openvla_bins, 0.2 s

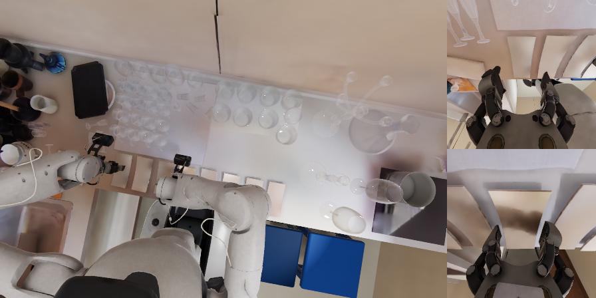R -173 151 1059, 0 5 100, 98 18 -1, 83. L -453 68 967, 1 4 100, 98 19 -1, 77. Camera 1071, 0 -5 -100

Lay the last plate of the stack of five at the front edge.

128 128 128 128 128 128 179 128 128 128 128 128 128 162
